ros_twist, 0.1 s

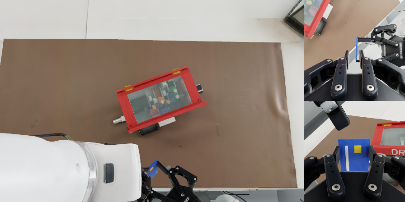R 329 12 436, 59 68 -44, 59 -73 -34, 53. L 352 39 483, -17 -40 -90, -58 -70 42, 24. Camera 451 20 890, 14 -2 -99, 0 -100 2

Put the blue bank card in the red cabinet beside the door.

right_twist: {linear: {x: 0.001, y: 0.003, z: 0.000}, angular: {x: 0.00, y: 0.00, z: 0.00}}
right_gripper: {position: 0.013}
left_twist: {linear: {x: 0.001, y: -0.003, z: -0.001}, angular: {x: 0.00, y: 0.00, z: 0.00}}
left_gripper: {position: 0.023}
